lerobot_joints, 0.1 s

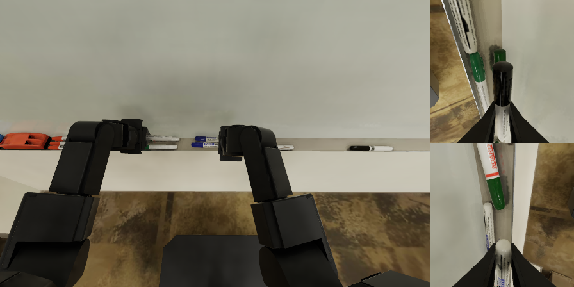R joints -12 -13 10 -87 -120 -72 -37, 528 -11 64, 42 12 -90, -91 3 -42, 17. L joints 13 -19 -5 89 116 71 -3, 556 258 69, 49 -19 -85, 87 -3 50, 16. Torso joints 0. Base. Camera 218 26 622, 50 0 -87, 0 -100 0
{"right_j1.pos": -12.4, "right_j2.pos": -12.9, "right_j3.pos": 10.3, "right_j4.pos": -87.1, "right_j5.pos": -119.9, "right_j6.pos": -72.2, "right_j7.pos": -36.8, "right_grip.pos": 17, "left_j1.pos": 13.4, "left_j2.pos": -18.9, "left_j3.pos": -4.7, "left_j4.pos": 89.5, "left_j5.pos": 115.9, "left_j6.pos": 71.2, "left_j7.pos": -3.2, "left_grip.pos": 16, "t1.pos": 0.0, "forward.pos": 0.0, "left.pos": 0.0, "turn_left.pos": 0.0}

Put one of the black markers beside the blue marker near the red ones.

{"right_j1.pos": -12.7, "right_j2.pos": -12.4, "right_j3.pos": 11.7, "right_j4.pos": -86.6, "right_j5.pos": -123.8, "right_j6.pos": -71.2, "right_j7.pos": -39.3, "right_grip.pos": 3, "left_j1.pos": 12.7, "left_j2.pos": -19.1, "left_j3.pos": -4.0, "left_j4.pos": 89.4, "left_j5.pos": 115.6, "left_j6.pos": 71.4, "left_j7.pos": -3.4, "left_grip.pos": 10, "t1.pos": 0.0, "forward.pos": 0.0, "left.pos": 0.0, "turn_left.pos": 0.0}
